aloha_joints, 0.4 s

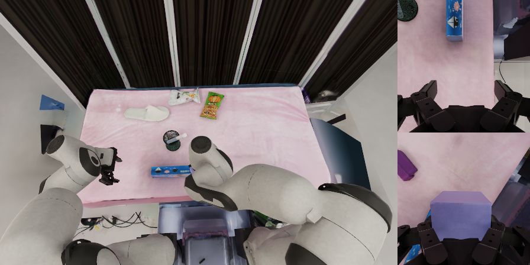R joints 21 -5 20 -152 4 147 55, 323 24 137, 0 1 -100, -89 -46 0, 65. L joints 6 -18 24 -155 -7 130 80, 335 392 184, 0 -26 -97, -100 2 0, 85. Camera 60 45 1087, 44 -3 -90, -6 -100 0
[0.111, -0.320, 0.416, -2.697, -0.129, 2.268, 1.388, 1.00, 0.372, -0.091, 0.344, -2.645, 0.063, 2.565, 0.961, 0.76]

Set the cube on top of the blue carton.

[0.111, -0.320, 0.416, -2.697, -0.128, 2.268, 1.388, 1.00, 0.431, 0.170, 0.399, -2.307, -0.101, 2.457, 1.586, 0.29]
